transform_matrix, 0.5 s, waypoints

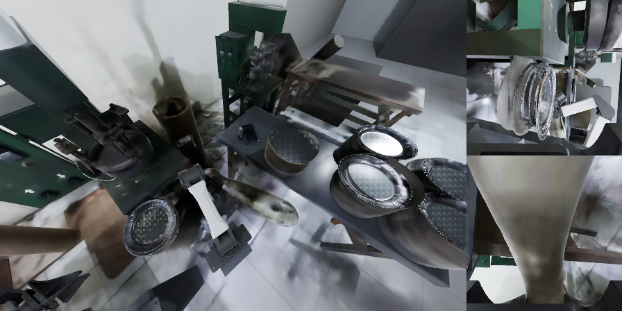R 362 -352 -151, 29 -91 -30, -35 19 -92, 48. L 247 289 33, 48 -82 -32, 10 -30 95, 51. Camera -8 -210 674, 46 -34 -82, -59 -80 0
right matrix: -0.892 -0.347 0.290 0.362 -0.371 0.194 -0.908 -0.352 0.259 -0.917 -0.302 -0.151; gripper: 0.048
left matrix: 0.870 0.104 0.481 0.247 0.488 -0.304 -0.818 0.289 0.061 0.947 -0.315 0.033; gripper: 0.051

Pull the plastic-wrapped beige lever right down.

right matrix: -0.908 -0.342 0.244 0.337 -0.331 0.222 -0.917 -0.368 0.259 -0.913 -0.315 -0.172; gripper: 0.043
left matrix: 0.870 0.104 0.481 0.247 0.488 -0.306 -0.817 0.289 0.063 0.946 -0.317 0.033; gripper: 0.050
